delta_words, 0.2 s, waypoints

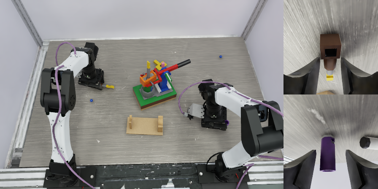R 346 923 399, 25 97 -3, 19 -2 98, 52. L -217 944 613, -8 99 9, 17 -8 98, 35. Camera 959, -1 86 51, 100 1 0

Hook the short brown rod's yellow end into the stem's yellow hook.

R left 2 up 3 away 4 cw 13 tipleft 1 open 1 L up 6 away 5 tipnear 1 tipright 3 open 1
